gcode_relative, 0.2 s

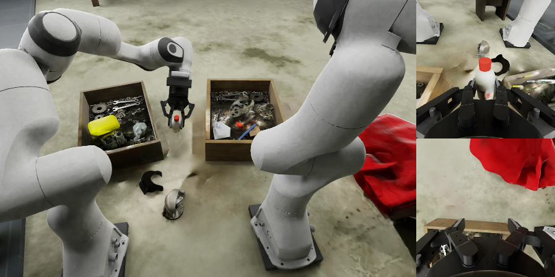R 371 -578 322, 0 0 -100, -100 8 0, 85. L 374 15 154, -74 18 -64, 11 98 14, 33. Camera -356 -4 794, 70 -10 -71, -14 -99 0

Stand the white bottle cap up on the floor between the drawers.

T2 G91 G1 X0.4 Y1.1 Z-28.9 A-1.3 B5.2 C-2.6 S0.3
